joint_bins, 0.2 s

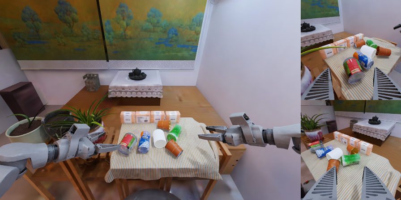R joints -94 -37 30 -125 18 -43 57, 340 -274 173, 62 57 -55, 67 -74 -1, 78. L joints 103 30 -26 -136 -17 42 -47, 309 216 155, 66 -55 -51, -65 -76 0, 118. Base. Camera -120 30 646, 86 -2 -51, -2 -100 1

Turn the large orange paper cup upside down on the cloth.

133 124 105 104 120 105 107 169 128 128 128 128 128 128 128 252 128 128 128
